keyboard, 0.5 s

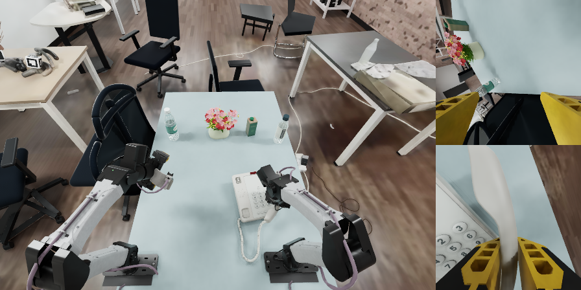R 270 816 365, 37 90 25, 88 -24 -42, 18. L -235 697 445, 28 77 58, -44 64 -63, 93. Camera 895, 0 77 64, 100 0 0

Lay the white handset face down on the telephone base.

R> a57 r17 w11 k2 q12 l16 x18
